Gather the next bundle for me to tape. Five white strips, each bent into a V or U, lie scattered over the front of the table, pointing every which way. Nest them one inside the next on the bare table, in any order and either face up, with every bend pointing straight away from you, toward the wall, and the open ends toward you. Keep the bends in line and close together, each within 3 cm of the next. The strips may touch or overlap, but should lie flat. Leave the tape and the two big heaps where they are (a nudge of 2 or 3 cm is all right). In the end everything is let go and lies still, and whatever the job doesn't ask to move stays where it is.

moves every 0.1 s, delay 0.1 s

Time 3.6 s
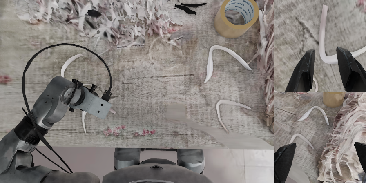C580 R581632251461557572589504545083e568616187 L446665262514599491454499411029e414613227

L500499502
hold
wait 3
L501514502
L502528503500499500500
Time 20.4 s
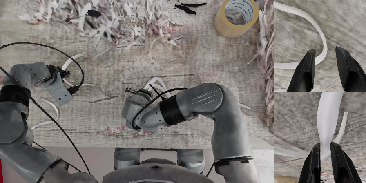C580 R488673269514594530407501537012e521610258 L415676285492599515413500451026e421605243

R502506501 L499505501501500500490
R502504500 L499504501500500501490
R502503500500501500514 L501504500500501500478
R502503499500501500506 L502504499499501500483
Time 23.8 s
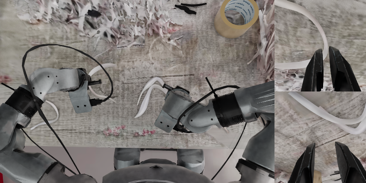C580 R511660267507597524413494548027e549598255 L443664280498598517400500490007e420600241

R520502493496500503500 L535499495500513500494
R523502493496501503500 L536498494500514499494
R521503491495500504500 L536499494500516499494e509510512
R523504491494501505500 L538499494500519500494e512511514
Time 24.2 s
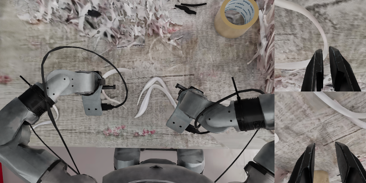C580 R519660266503597522414492550027e557596249 L454664278500598517400499505007e423601244

R517504492495501503500 L530499495500515500494
R515504491495501504500 L525499496501515501494
R518505492494502504500 L529500496501518500494
R524505492493504505500 L534501495501523500494
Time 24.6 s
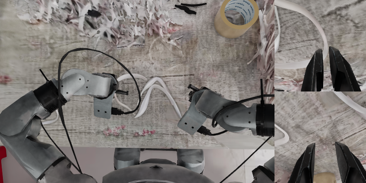C580 R526660264499598518416489554027e564593242 L466664276505599516403501525007e427604249

R521506492493503505500e516498477 L531501495501523500494
R519506492493503505500e513500480 L528502495501523500494
R516505495494503506500 L525502496501523501494
R514503497494503506500 L522503496501523501494
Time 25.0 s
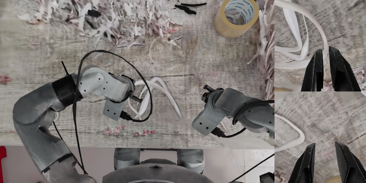C580 R533661263494599512419488558027e569592234 L478664273510599514415501552007e434605254

R514505495493504506500 L520503497501523501494
R513505494493504506500 L518503497501523501494
R513506494493505505500 L517502498501523501494
R509505495495504503500 L510501500501515500494
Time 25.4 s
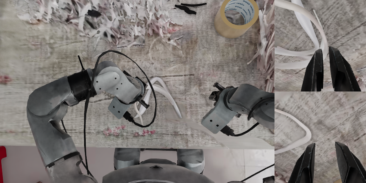C580 R538661262488599507423486562027e571591231 L485665271514599511432501573007e440606258

R508505495495504503500 L509501501501514500494
R508505495494504504500 L510501500501515500494
R508505495494504504500 L509501500502515500494
R507505495495504503500 L507501501502514500494
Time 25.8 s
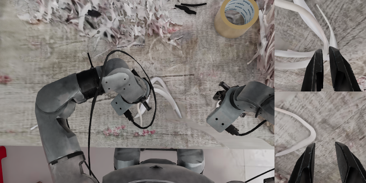C580 R540662262485599504425486565027e571591230 L488666271516598508445502583007e444606259

R506505495495504503500 L507501501501513500494
R506505495495504503500 L508501500501514500494
R505504496496504503500 L505501501502511501494
R505505495495504503500 L506501502502514500494
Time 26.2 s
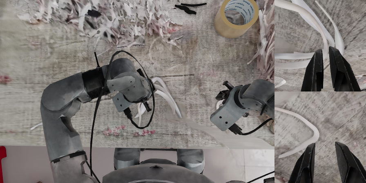C580 R542663261482598501427486567027e571591230 L490667270517598506457502590007e446607260

R507505495494505504500 L507501500501519500494
R506505496494504503500 L505500502502515500494
R502504496496503502500 L502499503503508501494
R501503496497502501500 L501500501502503501494e502494501
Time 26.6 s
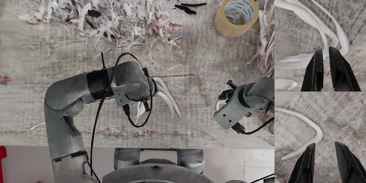C580 R543663261479598498430486570027e571591230 L492667270518598503471502596007e448606260

R501503496 Le502494501
R502503496
R502503496
R501502497
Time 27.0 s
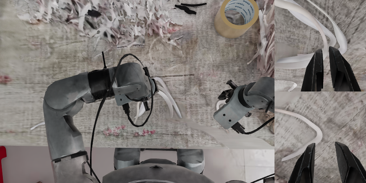C580 R543664261479598497431487571027e571591230 L492667271517598505473500596007e448605260

R500501498
hold
hold
hold
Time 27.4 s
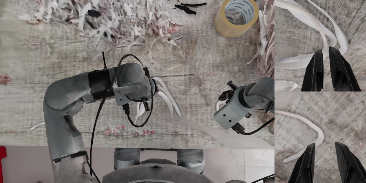C580 R543664260478598497431487571027e571592230 L492667271517598505473500596007e449605260

hold
R500515500 L504506501
R500528500 L507512502500501499494
R502524502 L505510503
R504516504 L500510504
